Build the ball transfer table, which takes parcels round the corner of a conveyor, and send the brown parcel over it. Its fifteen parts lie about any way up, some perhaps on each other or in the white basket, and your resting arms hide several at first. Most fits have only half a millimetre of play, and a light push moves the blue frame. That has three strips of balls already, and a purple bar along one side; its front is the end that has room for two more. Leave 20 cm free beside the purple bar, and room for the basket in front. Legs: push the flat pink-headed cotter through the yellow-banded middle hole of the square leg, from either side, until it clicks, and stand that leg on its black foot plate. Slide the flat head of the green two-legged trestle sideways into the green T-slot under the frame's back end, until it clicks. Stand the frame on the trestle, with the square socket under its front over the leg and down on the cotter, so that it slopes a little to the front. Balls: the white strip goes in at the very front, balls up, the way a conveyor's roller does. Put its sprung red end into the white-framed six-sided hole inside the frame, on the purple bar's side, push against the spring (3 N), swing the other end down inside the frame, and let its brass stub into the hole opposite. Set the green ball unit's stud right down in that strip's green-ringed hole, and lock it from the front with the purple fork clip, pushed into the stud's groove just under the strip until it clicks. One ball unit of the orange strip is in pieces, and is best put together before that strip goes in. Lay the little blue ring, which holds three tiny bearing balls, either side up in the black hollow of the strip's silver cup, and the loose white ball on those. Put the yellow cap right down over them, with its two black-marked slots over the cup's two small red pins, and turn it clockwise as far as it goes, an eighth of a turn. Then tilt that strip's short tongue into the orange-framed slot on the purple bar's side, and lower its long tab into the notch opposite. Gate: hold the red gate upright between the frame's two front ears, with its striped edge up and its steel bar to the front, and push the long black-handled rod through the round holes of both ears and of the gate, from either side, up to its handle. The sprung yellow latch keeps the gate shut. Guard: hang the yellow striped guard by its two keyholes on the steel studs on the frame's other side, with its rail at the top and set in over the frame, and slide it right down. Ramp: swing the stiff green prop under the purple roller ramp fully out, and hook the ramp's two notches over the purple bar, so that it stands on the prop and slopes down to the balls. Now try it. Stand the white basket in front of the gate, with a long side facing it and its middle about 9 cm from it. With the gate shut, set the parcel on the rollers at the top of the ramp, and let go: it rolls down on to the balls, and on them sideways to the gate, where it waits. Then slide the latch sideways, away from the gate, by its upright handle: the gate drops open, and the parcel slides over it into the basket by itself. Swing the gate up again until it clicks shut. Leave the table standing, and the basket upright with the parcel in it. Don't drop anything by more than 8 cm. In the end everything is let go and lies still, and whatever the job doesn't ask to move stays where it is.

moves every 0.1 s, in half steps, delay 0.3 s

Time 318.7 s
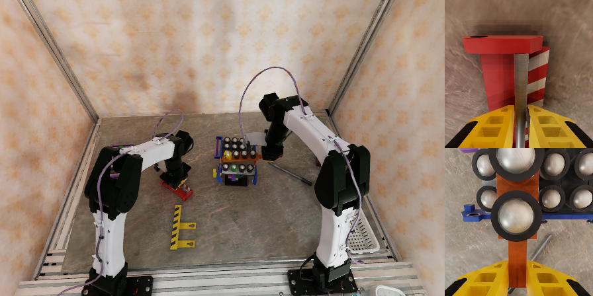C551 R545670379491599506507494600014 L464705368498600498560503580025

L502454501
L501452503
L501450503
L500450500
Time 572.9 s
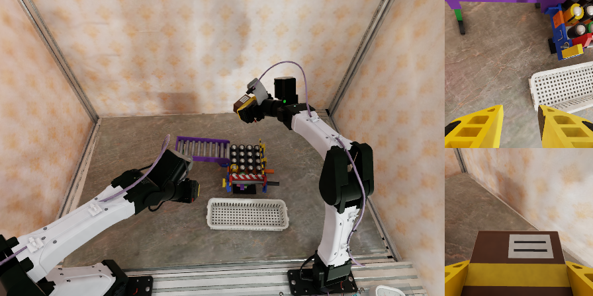C551 R524645420435546561565491575072 L481664342530583547595479478032

R417544463487468500490
R417546459485466500490
R409544456487464500490
R424546461485468500490
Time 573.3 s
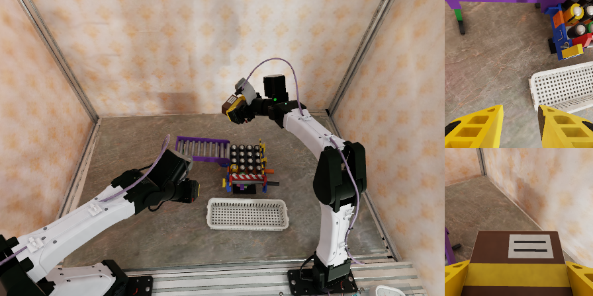C551 R513643416428545553555490583072 L481664342530583547595479478032

R422548456485468500490
R420548454485466500490
R412548447487464500490
R425552453488468498490
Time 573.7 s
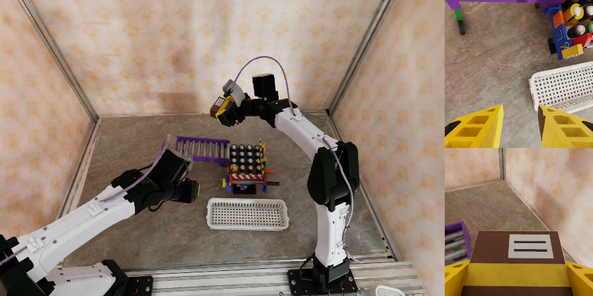C551 R503642412422544544544489589072 L481664342530583547595479478032

R425554447486468498490
R425554445488466498490
R418556440487464500490
R430556448485468500490
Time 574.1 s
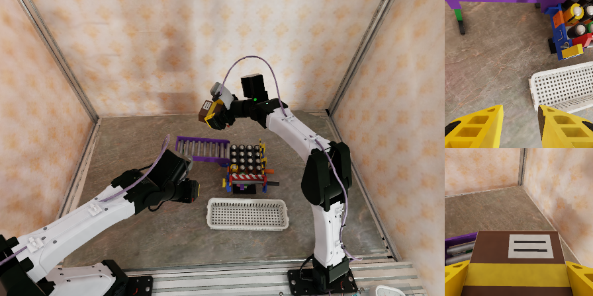C551 R493641406416543534532488594072 L481664342530583547595479478032

R432566443485468500490
R440572445486470498490
R442576446488470498490
R445582449486472498490
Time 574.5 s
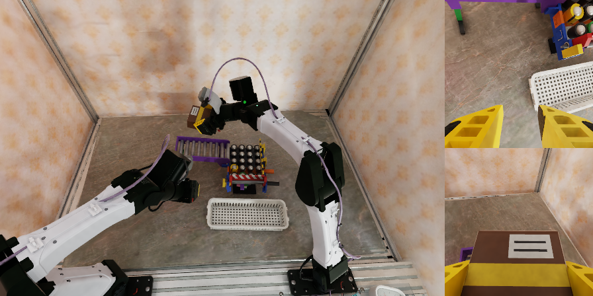C551 R483641399412541524520487597072 L481664342530583547595479478032

R456580459486476498490
R469586473486482498490
R478590483486486498490
R483596486486488498490
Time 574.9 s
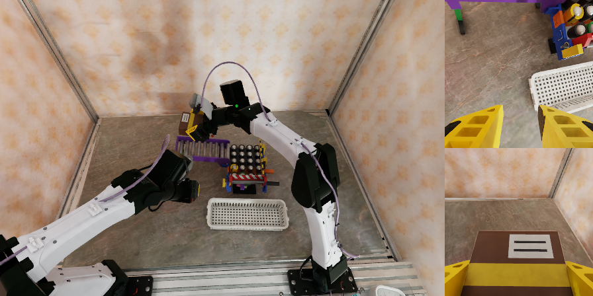C551 R476642391410541514509487599072 L481664342530583547595479478032

R483598486484490497490
R483594486484490497490
R481588486486490498490
R482586484486490498490
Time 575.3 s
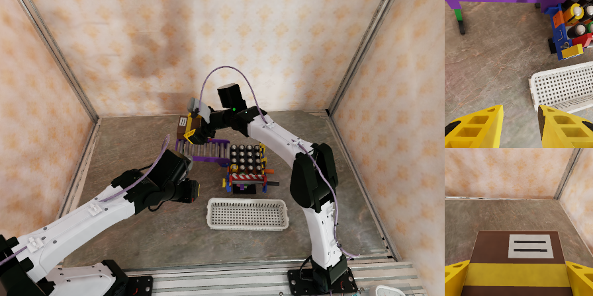C551 R475645391409540512507486599072 L481664342530583547595479478032

R483586482486490498490
R483582482485490495490
R485576482485490495490
R485570482485490495490
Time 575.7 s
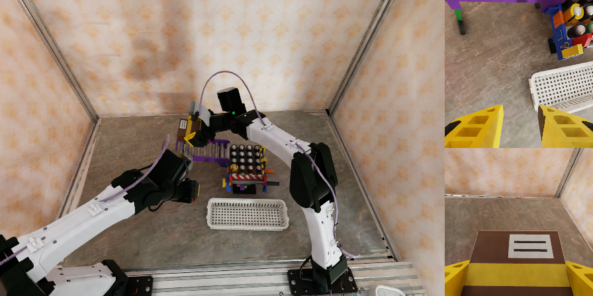C551 R475649391409540512507486599072 L481664342530583547595479478032

R485568482484490497490
R485568482484490497490
R486570483484490497490
R488564486487492496490
R494544487489494496490
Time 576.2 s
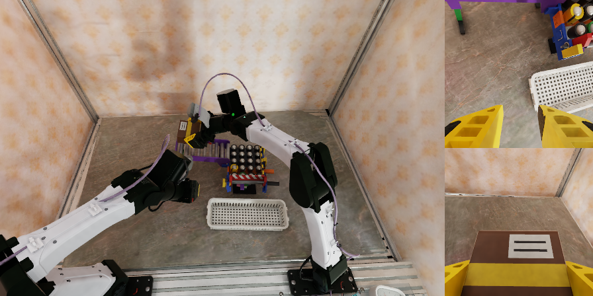C551 R474650390409540511506486599072 L481664342530583547595479478032

R498514493
R501494496
R503492499
R502492501
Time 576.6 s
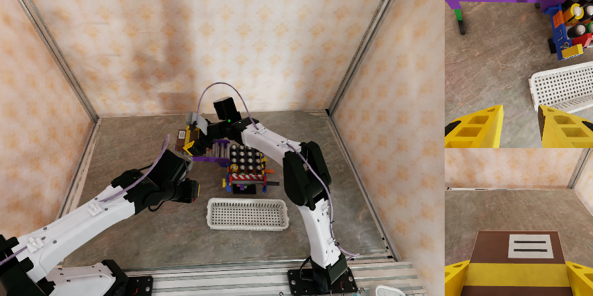C551 R472659389410542505503493600072 L481664342530583547595479478032

R502492501
R502492501
R502494501
R502494501
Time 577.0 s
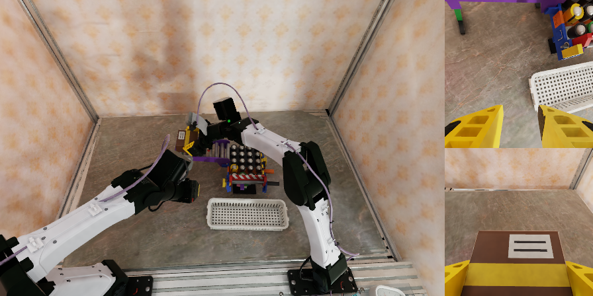C551 R472659388409542504501493600072 L481664342530583547595479478032

R502494501
R502494501
R502494501
R503496499
R501500496501500498490
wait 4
R503504499
R503508499
R502510501
R502514501
R501510503
R501508503
R501506504
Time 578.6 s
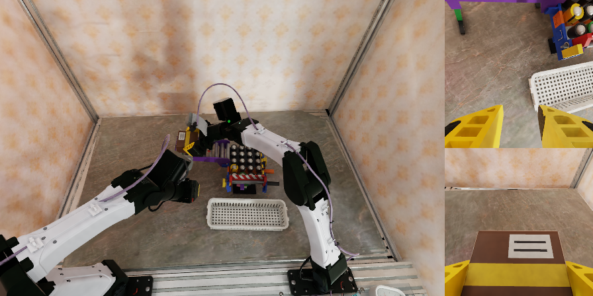C551 R472660388410543504501493600072 L481664342530583547595479478032

R501506503
R499506502
R499504504
R499500504
R498498506
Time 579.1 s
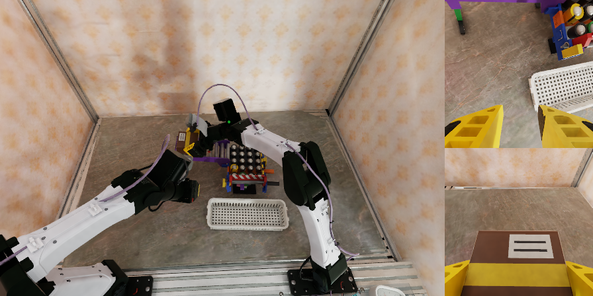C551 R473661388410543504501494600072 L481664342530583547595479478032

R498498506
R499498504
R499500504
hold
hold
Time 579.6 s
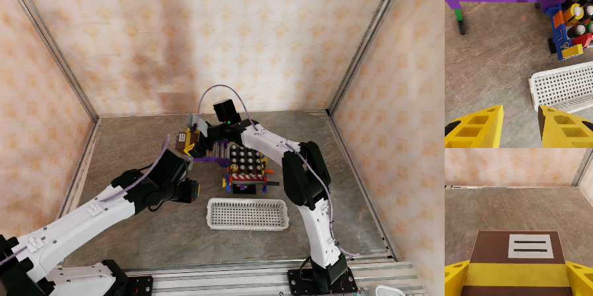C551 R473661388410543504501494600072 L481664342530583547595479478032

hold
R501508503
R501512503
R501516503
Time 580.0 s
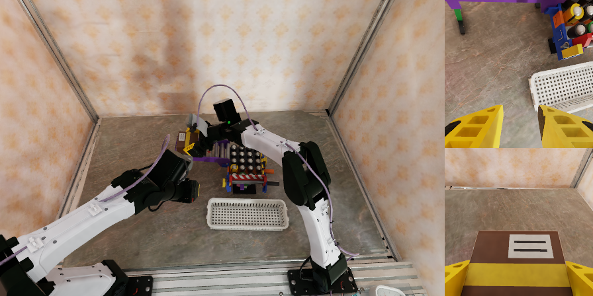C551 R472661388409542504501493600072 L481664342530583547595479478032

R501518503
R501514503
R501512503
R501510504
R501510503
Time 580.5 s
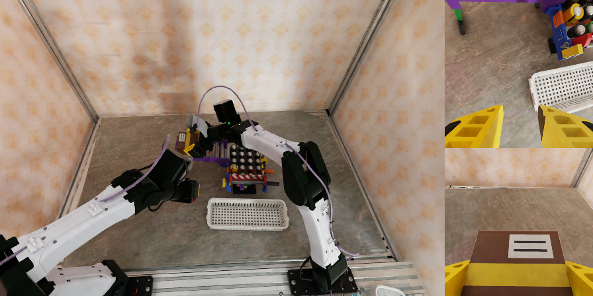C551 R473662388409542504501493600072 L481664342530583547595479478032

R501510503
R501510503
R501510503
R501510503
R501508503
R499508502
R499508502
R499508502
R499508502
R499508502
R499504502
hold
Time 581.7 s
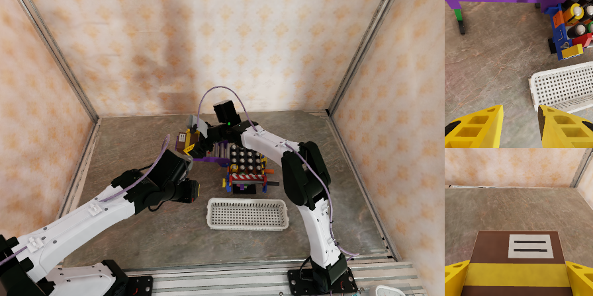C551 R473662388409542504501492600072 L481664342530583547595479478032

hold
hold
hold
hold
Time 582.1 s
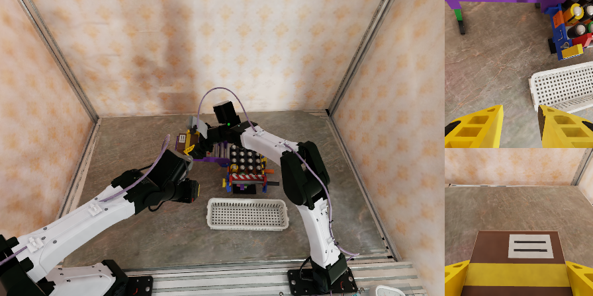C551 R472663388410543504501493600072 L481664342530583547595479478032

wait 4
R502500501
R501504503
R501510503
R501512503
R499512502
R500510500
R498506499
R500504500
R501506498
R501506498
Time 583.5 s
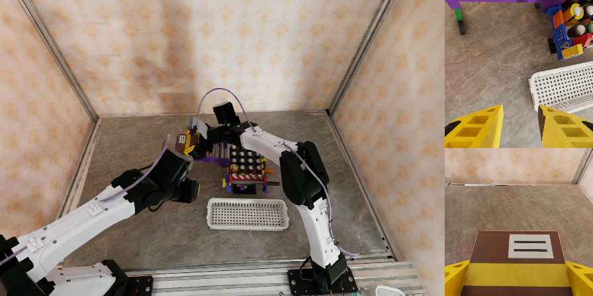C551 R472664388410543504501493600072 L481664342530583547595479478032

R499506497
R501508496
R501508496
R501508496
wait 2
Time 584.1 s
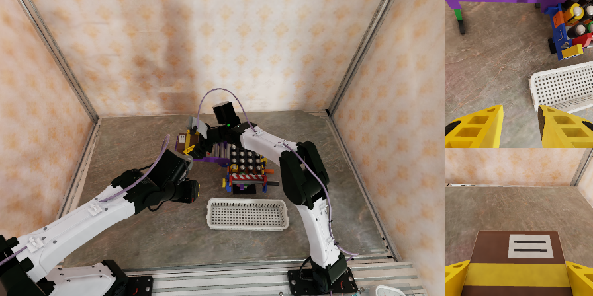C551 R472664389410542504501492600072 L481664342530583547595479478032

hold
R500500500500500500522
R502500501500502500522
R511476499501500503520
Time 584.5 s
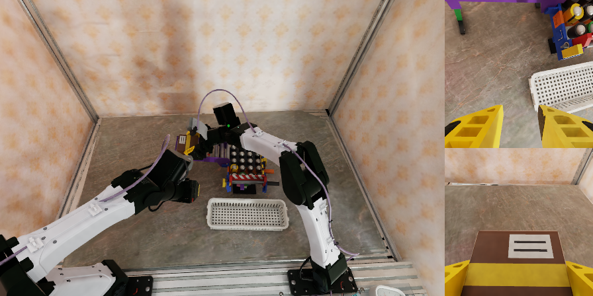C551 R472665388410543504501493600072 L481664342530583547595479478032

R523458493503500503500
R537458491
R551458491500500500500
R557448491
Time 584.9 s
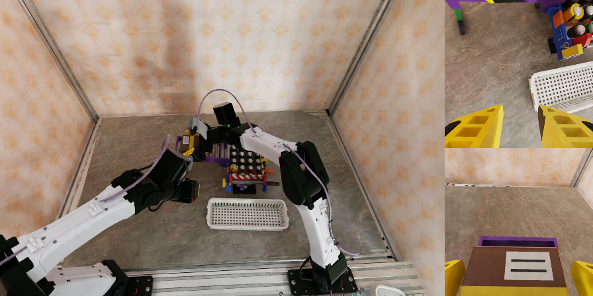C551 R472664389409542505501491600092 L481664342530583547595479478032

R556446489
R552452483
R538460481
R534468479495498496500
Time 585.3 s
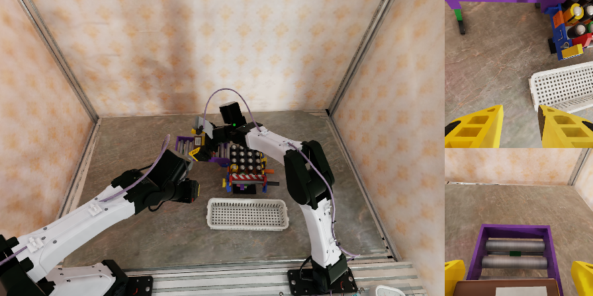C551 R478664390409541506502491600092 L481664342530583547595479478032

R532472479493500496500
R534472479493500496500
R536470480492500498500
R535468482494500498500
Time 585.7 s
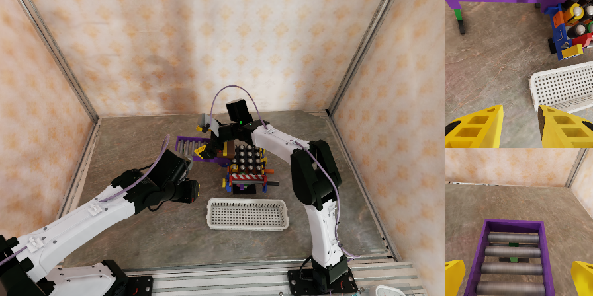C551 R482661390409541506501489599092 L481664342530583547595479478032

R535470482494500498500
R529470480494500498500
R523470480494498498500
R517470480
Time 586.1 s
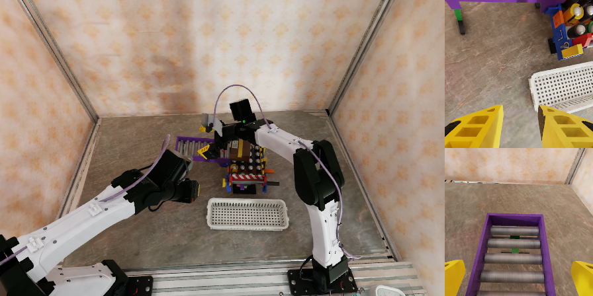C551 R486661390409542505502491600092 L481664342530583547595479478032

R515470480
R514468483
R514468483
R512470487
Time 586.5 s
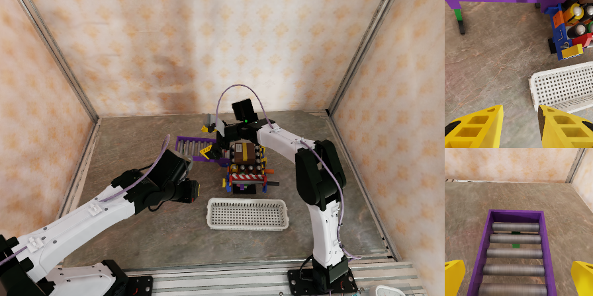C551 R487662389409542505501491600092 L481664342530583547595479478032

R509478490
R504490495
hold
hold
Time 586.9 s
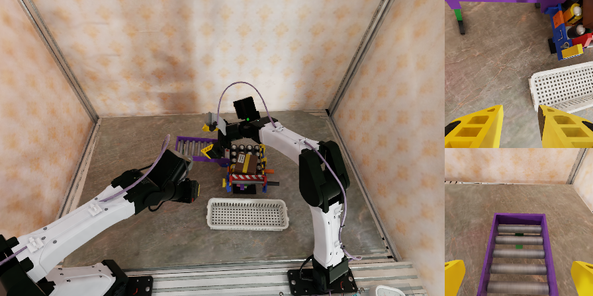C551 R488658388409542504501492600092 L481664342530583547595479478032

hold
R497500503
R499500504
R499500504
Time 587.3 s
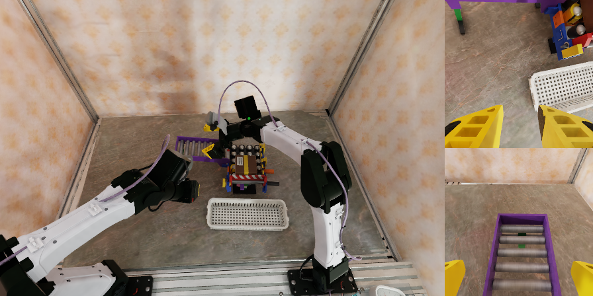C551 R489657387410543503501494600092 L481664342530583547595479478032

R499500504
R499500504
R499500504
hold
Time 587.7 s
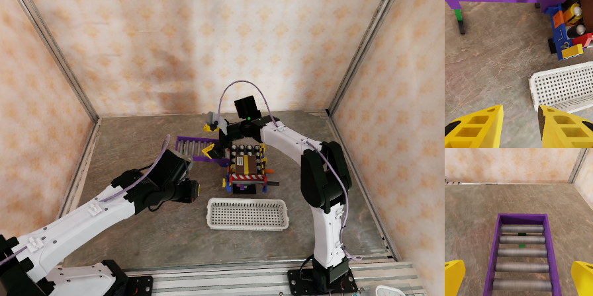C551 R489657387410543503501494600092 L481664342530583547595479478032

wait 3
R524486503490508499500 L507500504499510504500
R549470503481516500500 L515500507499522508500
R563460501475520498500 L518500510499526510500
R575450490468522500500 L522496511500534513500
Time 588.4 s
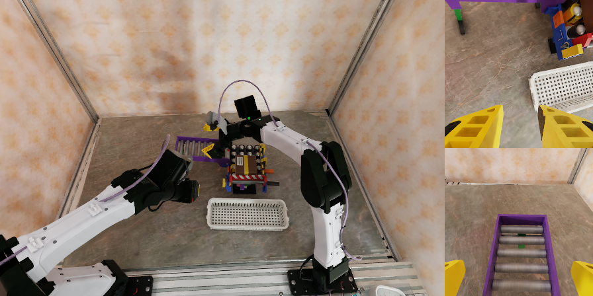C551 R489657387410543504501494600092 L481664342530583547595479477032

R579448475462524500500 L524494510500538515500
R564464470462520500500 L518496508500534515500
R568482463456520501500 L518500508499536516500
R574496459449522501500 L517502507499540516500
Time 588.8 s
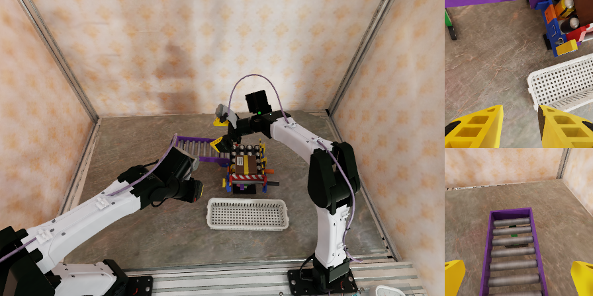C551 R498651391410543510511500599092 L484665343532585543592483466032

R561508459454518500500 L513500506498534514500
R568504457454522500500 L515500507498538514500
R570500451451524503500 L517500505496540518500
R554504454458520501500 L513500504498532514500
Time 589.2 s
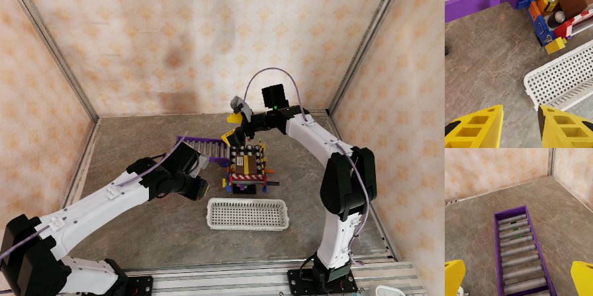C551 R509645389411543514522514597092 L488665344533587538586489451032

R559506454456522505500 L516502503497536516500
R563512449452524506500 L517504499496542518500
R574520440445528508500 L525504506496548520495
R578516439444530510500 L525506506495552522495
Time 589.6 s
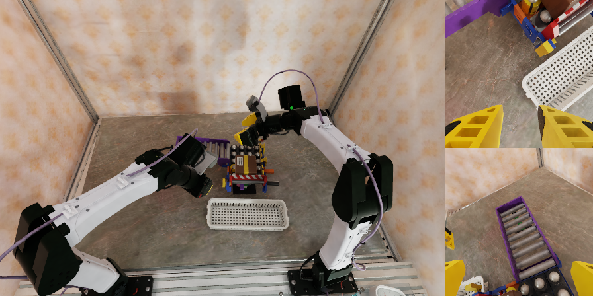C551 R520642387412544518533528590092 L491665346533589533578494437032

R571520435444530511460 L523506501495552522500
R564526430444530511460 L521506498493554523500
R559536428443530513476 L523508495493554523500
R557540428443530515500 L523508495493556523500
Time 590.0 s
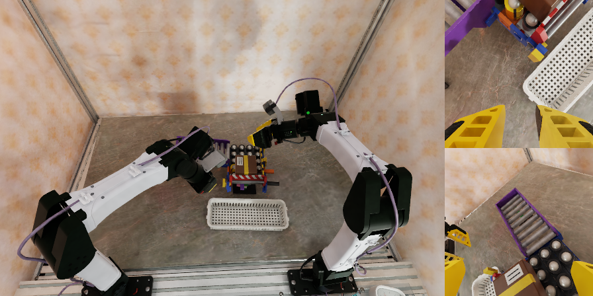C551 R532643381414545523544545578083 L495665349532591526564500423028

R553544427445532516500 L519512492492556525500
R548546427444532518500 L518512491492554525500
R543552425446532518500 L518512491492554525500
R540554427447530521500 L516512490491554527500
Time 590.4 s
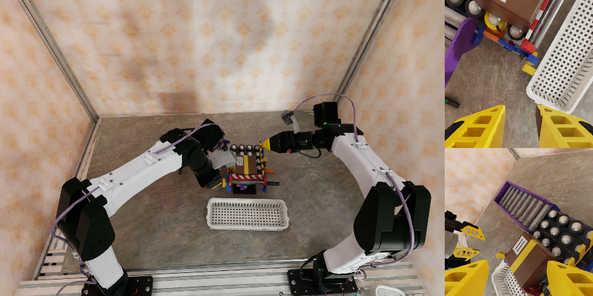C551 R544646373416546528553564555051 L500664352528594519540506409028

R536562426447530521500 L515512492491554527500
R532566426448530523500 L511514493491554529500
R524570426450530524500 L498516487490540524500
R517566432457528522500 L486516483490524520500
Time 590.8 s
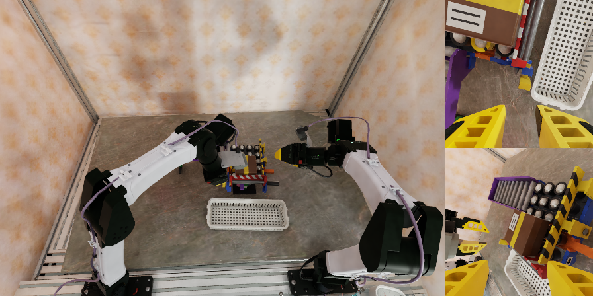C551 R552652365417546533555576534051 L505664354525596514519509402028

R513554447467522519500 L477516480491512516500
R507544458474518517500 L481512486492508512500
R503540465479514514500 L485510489493506510500
R500538466481510513500 L487510489493504510500
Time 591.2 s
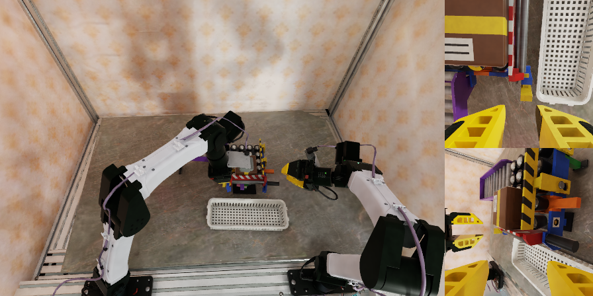C551 R557662355419546536551585507051 L508664355521597509501509400028

R499532470484508512500 L488510492495502509500
R498528472486508510500 L491508495496500507500
R496526473487506508500 L495506496
R496526473489506509500
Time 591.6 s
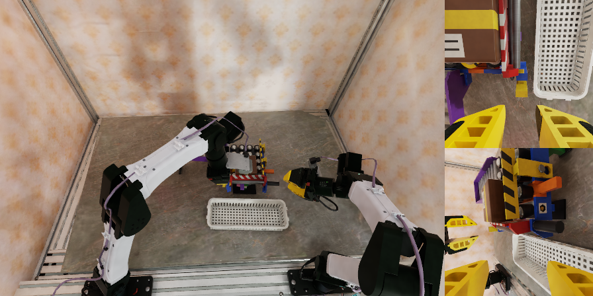C551 R559668351419545538547588496051 L507665354518598506498507400028

R498526474489506509500
R498528474487506508500
R495520477489504507500
R493516481491502508500
